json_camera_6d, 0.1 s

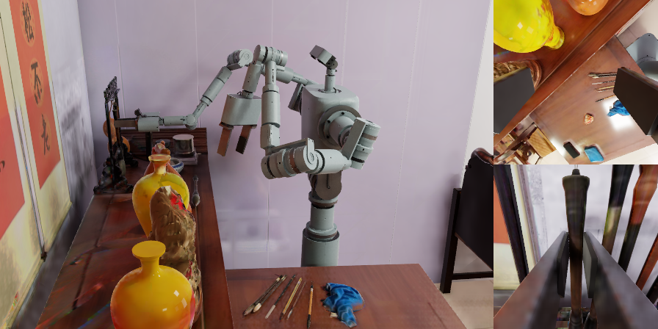R -543 -175 2029, -99 5 -10, -11 -38 92, 14. L -48 -46 1510, -28 92 29, 57 -9 81, 88. Camera 1059, 0 -94 -34
{"right": {"position": [-0.543, -0.175, 2.029], "rotation": [-0.005, -0.922, -0.386, -0.114, -0.383, 0.917], "gripper": 0.014}, "left": {"position": [-0.048, -0.046, 1.510], "rotation": [-0.770, -0.394, 0.502, 0.575, -0.087, 0.814], "gripper": 0.088}}

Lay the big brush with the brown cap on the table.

{"right": {"position": [-0.541, -0.175, 2.029], "rotation": [-0.004, -0.922, -0.388, -0.114, -0.385, 0.916], "gripper": 0.000}, "left": {"position": [-0.048, -0.046, 1.510], "rotation": [-0.771, -0.393, 0.501, 0.574, -0.088, 0.814], "gripper": 0.088}}
